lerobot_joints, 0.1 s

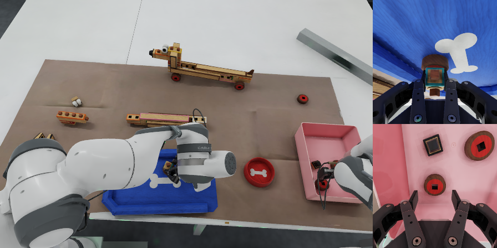R joints 13 -32 -42 -158 -28 128 -5, 322 -563 72, -1 0 -100, 1 -100 0, 65. L joints -45 17 -19 -118 35 102 28, 343 73 39, 21 60 -77, -95 31 -2, 32. Camera 0 -1 975, 51 1 -86, 6 -100 2
{"right_j1.pos": 12.9, "right_j2.pos": -32.4, "right_j3.pos": -42.4, "right_j4.pos": -158.0, "right_j5.pos": -28.0, "right_j6.pos": 128.2, "right_j7.pos": -5.2, "right_grip.pos": 74, "left_j1.pos": -44.7, "left_j2.pos": 17.0, "left_j3.pos": -19.2, "left_j4.pos": -117.8, "left_j5.pos": 35.3, "left_j6.pos": 101.8, "left_j7.pos": 28.2, "left_grip.pos": 36}

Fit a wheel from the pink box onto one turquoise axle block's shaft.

{"right_j1.pos": 12.9, "right_j2.pos": -32.4, "right_j3.pos": -42.4, "right_j4.pos": -158.0, "right_j5.pos": -28.0, "right_j6.pos": 128.2, "right_j7.pos": -5.2, "right_grip.pos": 75, "left_j1.pos": -44.7, "left_j2.pos": 17.1, "left_j3.pos": -19.1, "left_j4.pos": -117.6, "left_j5.pos": 35.1, "left_j6.pos": 101.6, "left_j7.pos": 28.0, "left_grip.pos": 53}
